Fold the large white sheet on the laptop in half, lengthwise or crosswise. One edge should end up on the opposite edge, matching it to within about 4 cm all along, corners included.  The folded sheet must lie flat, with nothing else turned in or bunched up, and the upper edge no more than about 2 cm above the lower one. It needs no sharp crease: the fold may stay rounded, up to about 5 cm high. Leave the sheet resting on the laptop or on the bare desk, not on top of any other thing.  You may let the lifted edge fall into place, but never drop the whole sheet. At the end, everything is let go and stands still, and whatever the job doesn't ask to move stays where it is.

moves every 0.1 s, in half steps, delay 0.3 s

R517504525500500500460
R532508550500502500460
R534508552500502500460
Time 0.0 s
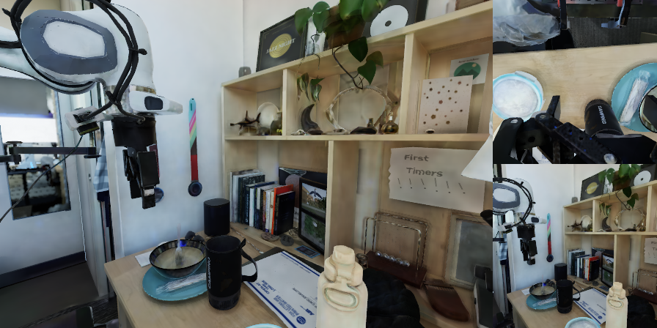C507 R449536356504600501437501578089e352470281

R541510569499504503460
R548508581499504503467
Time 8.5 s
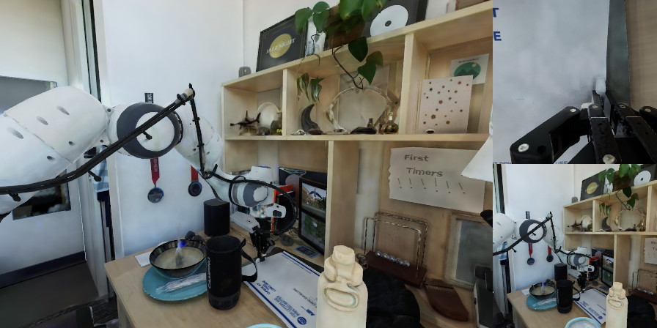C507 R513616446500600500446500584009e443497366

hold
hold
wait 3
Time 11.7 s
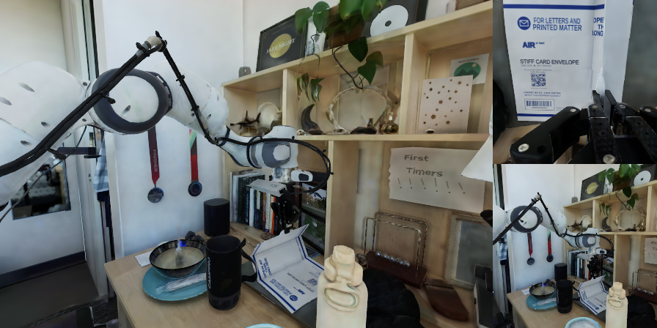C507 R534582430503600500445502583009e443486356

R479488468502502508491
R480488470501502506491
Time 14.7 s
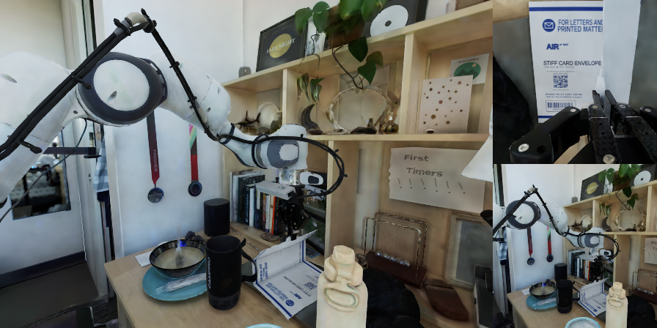C507 R537582417501600496446504584009e443482351

R550568440485496483491
R544576446485496483491
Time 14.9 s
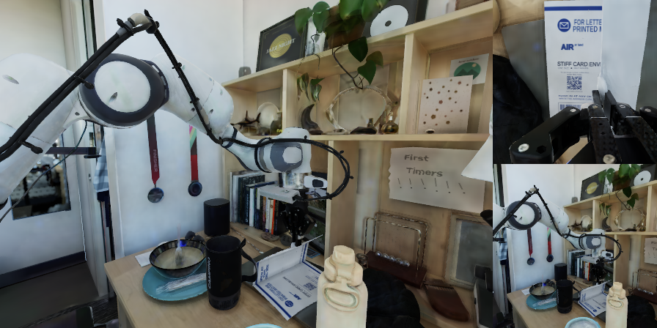C507 R540585411502600492446508584009e444483351

R540578453485496483491
R535574461485498483491
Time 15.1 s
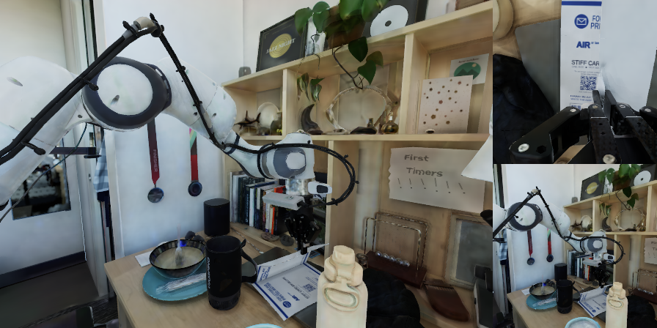C507 R543589406504599489446512583009e445485351

R529558474489498486491
R521550485492500486491
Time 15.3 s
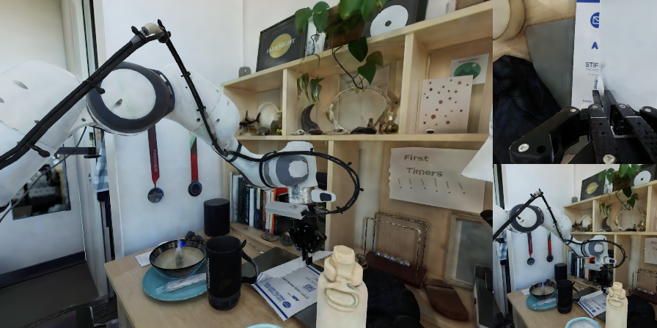C507 R545595402507599485445516582009e447487351

R518542491495500487491
R518536494496502489491
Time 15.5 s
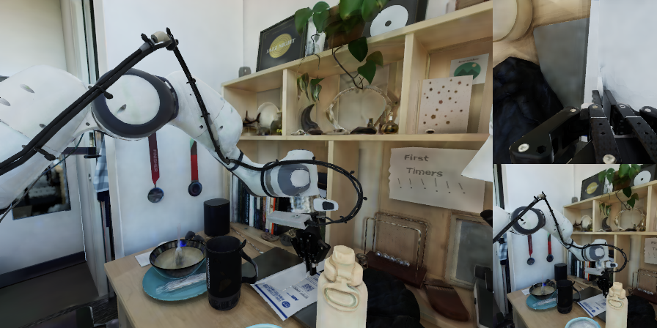C507 R547599399508598483445519581009e448488352

R516532495496502489491
R516528495497502488491
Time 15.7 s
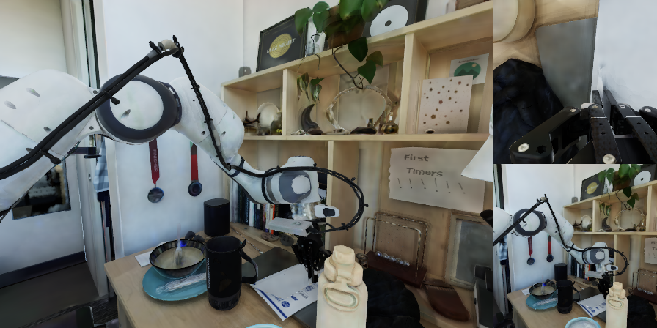C507 R548604397509598480445521580009e449491353

R515518498497500488491
R515516498497500488491
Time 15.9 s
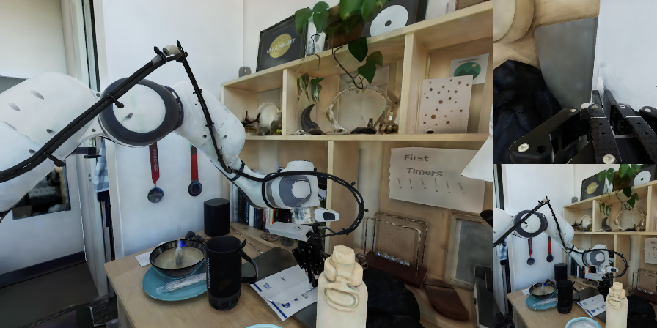C507 R548607396509598480445522580009e450492353

R513516499498500489491
R512520497498500489491
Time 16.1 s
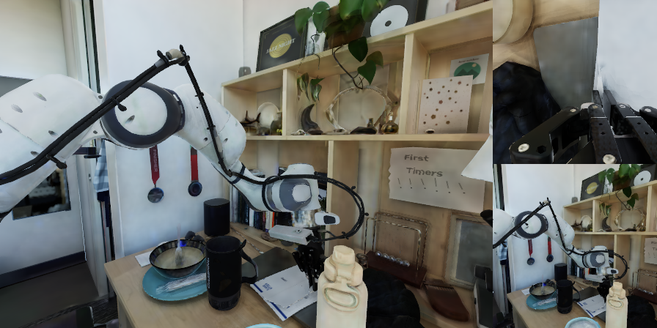C507 R549609396510597480445522580009e450493353

R512526497498500489491
R512524497498502489491
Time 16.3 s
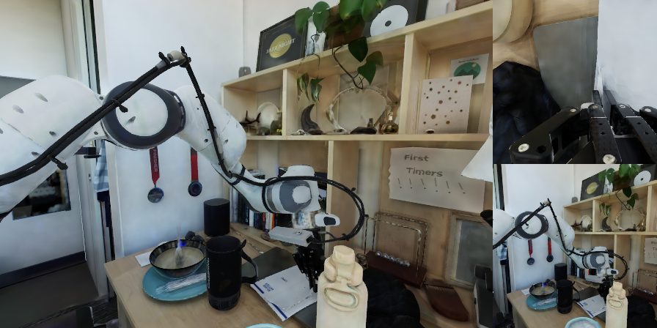C507 R549610396510597479445523580009e450493353

R511518498497502490526
R512510500497502490526
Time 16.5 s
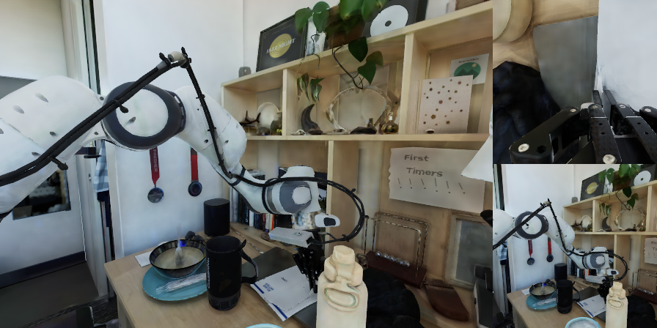C507 R549611396510597480445523580009e450493354

R513502502498500489525
R514500503498500489516
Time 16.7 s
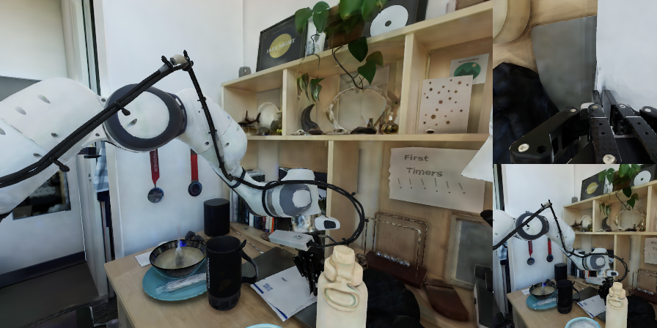C507 R549612395510597480445523580009e451494354

R514500503498500489507
R508502502498500492500
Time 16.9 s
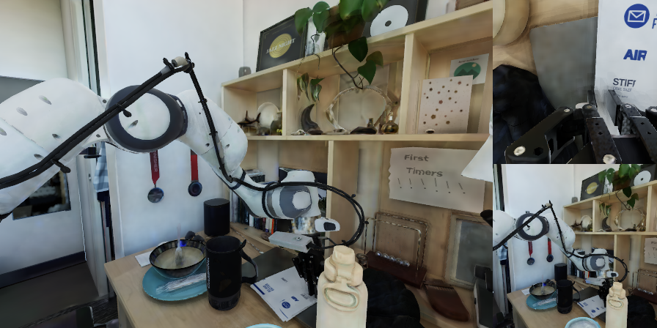C507 R549613395510597479445523580023e451494354

R503504501
hold
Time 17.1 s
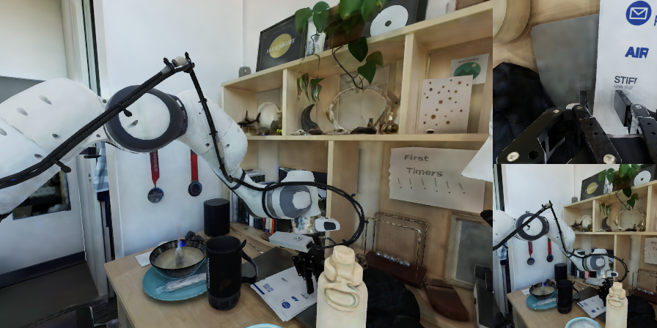C507 R550613395512597479445524580035e451494354

hold
hold
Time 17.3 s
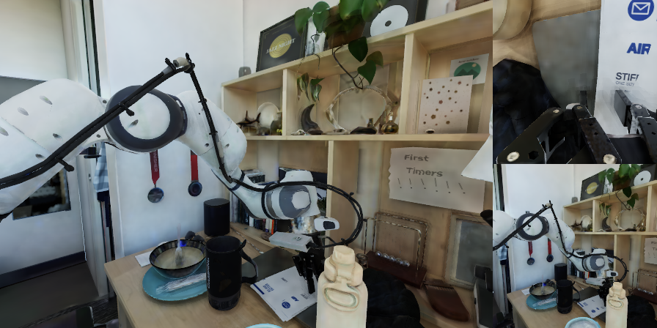C507 R550613396514597478446525580035e451495355

hold
hold
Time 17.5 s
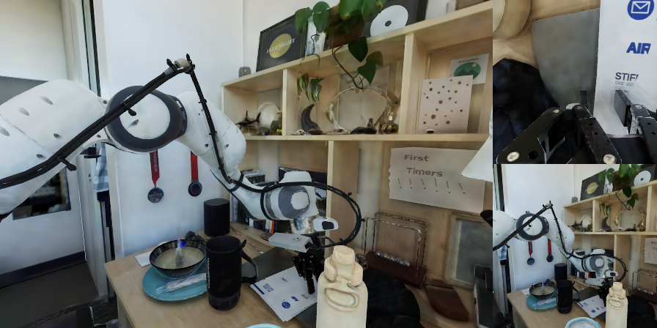C507 R550613396515596478446526580035e450495355

hold
hold
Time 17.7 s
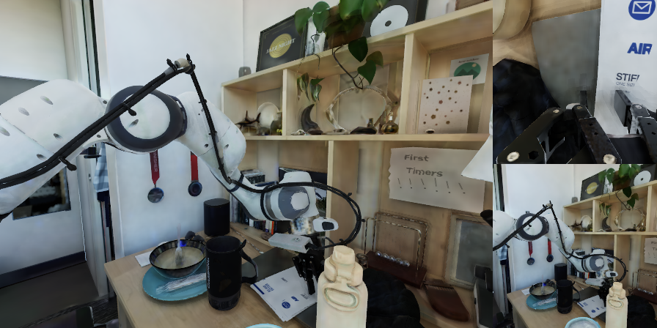C507 R550614395515596478446526580035e450495355

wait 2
R496466505
R493434509
R480388514501500502540
R465352516499500503540
R441336514499500505540
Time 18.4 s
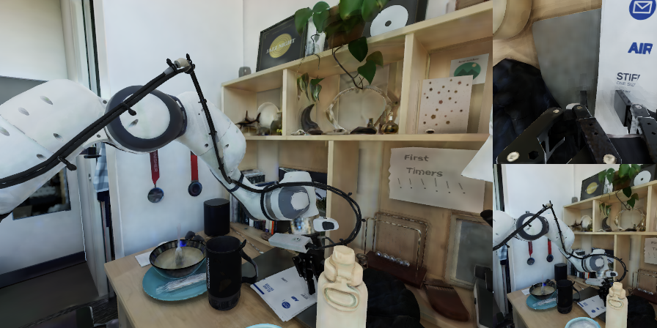C507 R551613396515596478446526580035e450494355

R422332514499500505540
R411350507497500507534
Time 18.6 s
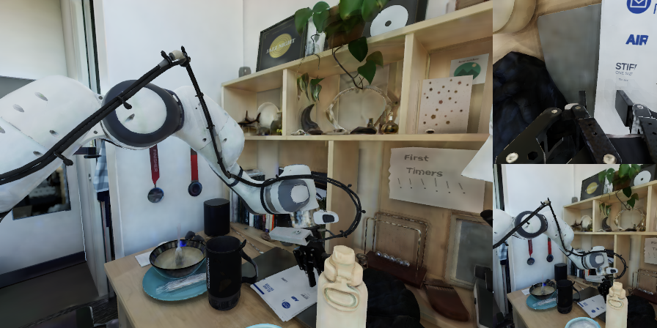C507 R552606397517596479447526580042e448491354

R408368502497500507526
R426416493497502507517
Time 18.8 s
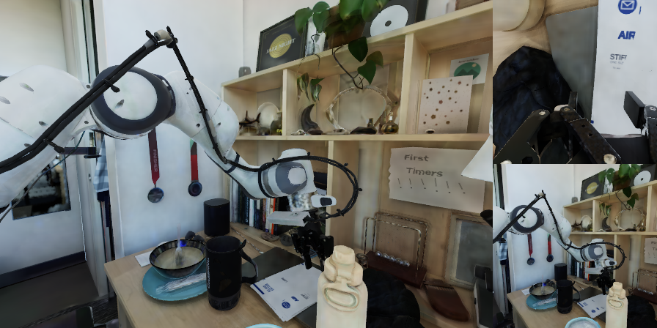C507 R551597399517596479447527580055e446487354

R447454490497502507508
R466486486497502507500
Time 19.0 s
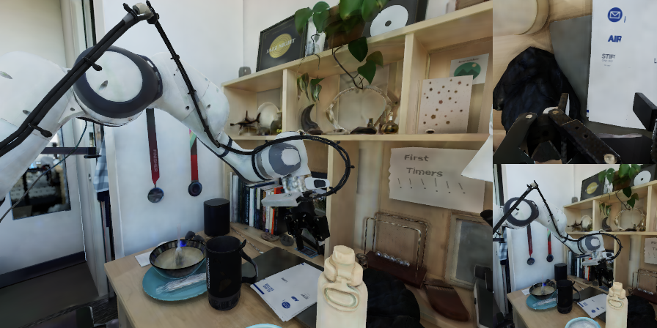C507 R545583401517596480446527580077e440480351

R478500487496502505500
R482502490
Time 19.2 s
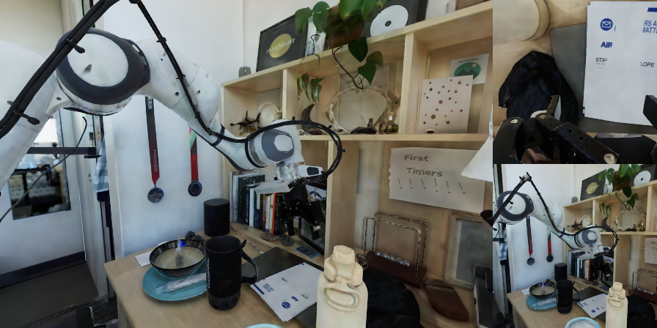C507 R541575402517596480446526580089e436475350

R486496492
R488494496
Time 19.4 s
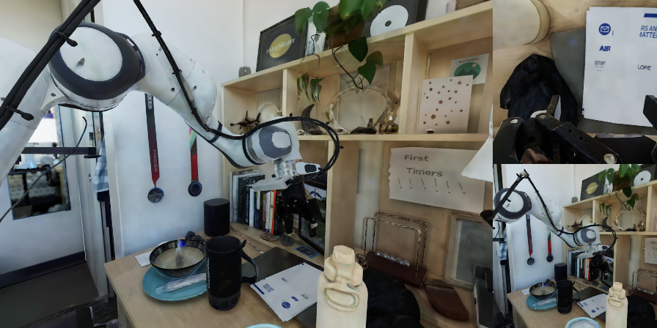C507 R539575401516597479446526580089e435474349

R490492499
R493492500
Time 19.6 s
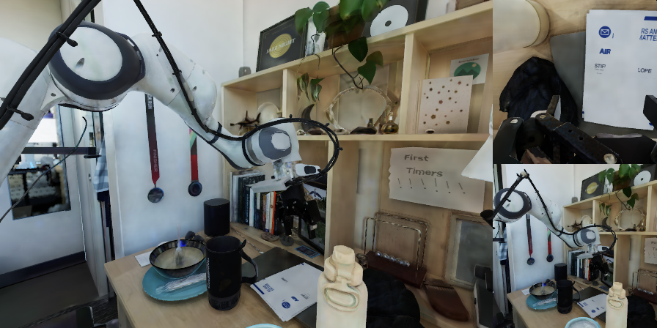C507 R539575400516596479446526580089e435474349

R497494499
hold
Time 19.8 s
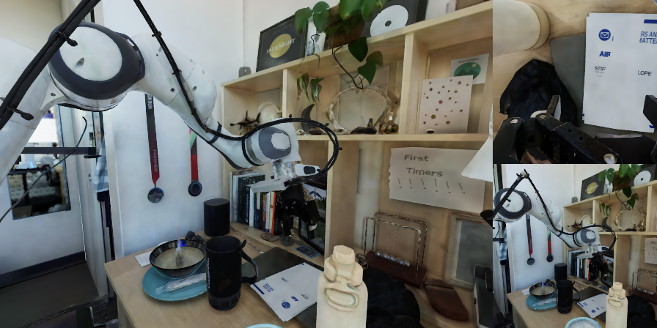C507 R538575400515596478446526580089e435474349

hold
hold
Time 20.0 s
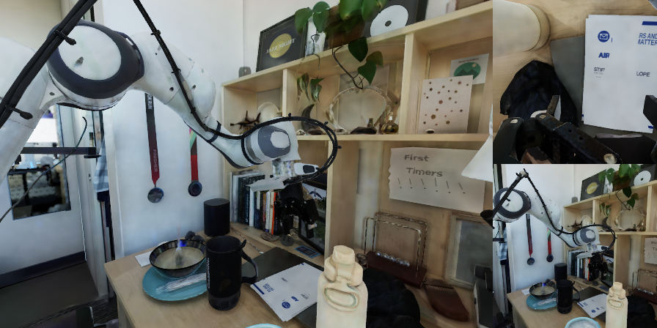C507 R537575400515596478446526580089e435474349

hold
hold
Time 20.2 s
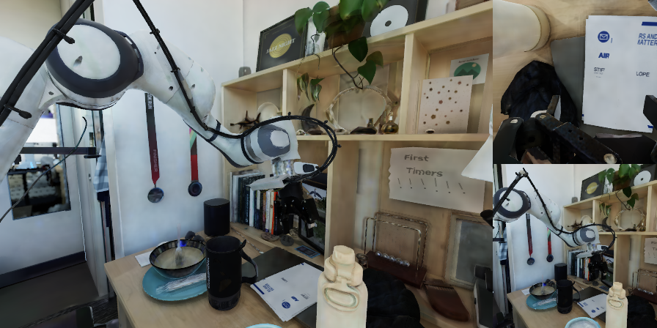C507 R537574400514596478447527580089e435473348

hold
hold
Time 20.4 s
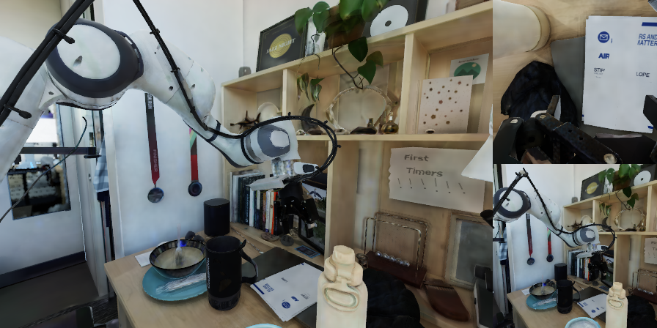C507 R537574400514596478446527580089e435473348

hold
hold
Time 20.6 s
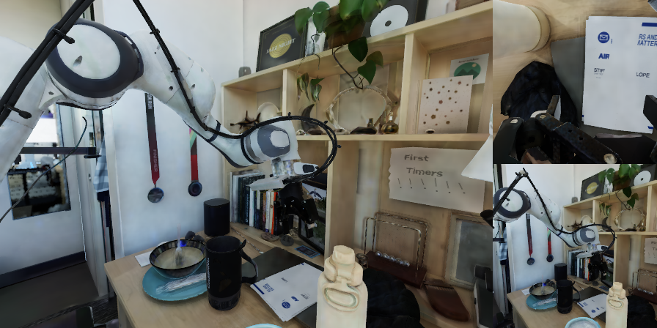C507 R537574400514596478446527580089e435473348

hold
hold
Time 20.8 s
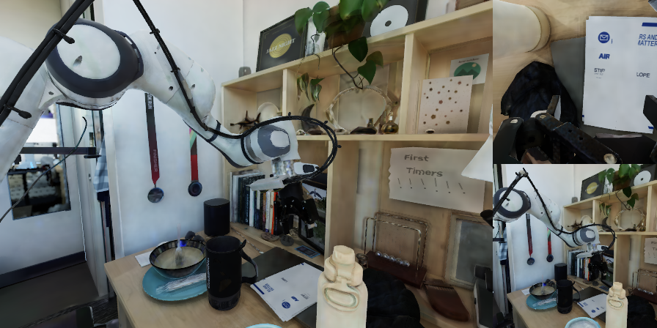C507 R537574400514596478447527580089e435473348

hold
hold
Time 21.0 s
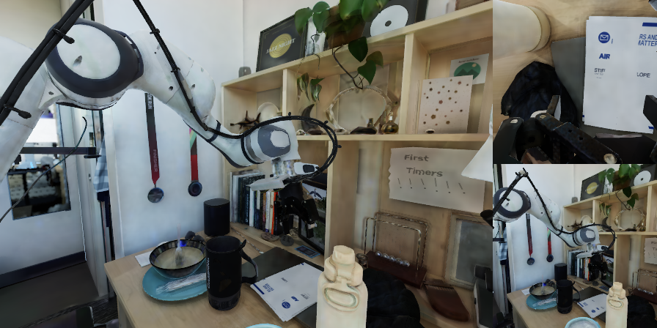C507 R537574400514596478447527580089e435473348

hold
hold
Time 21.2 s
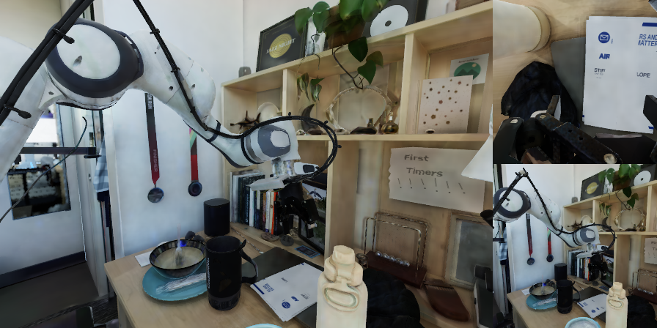C507 R537574400514596478447527580089e435473348

done
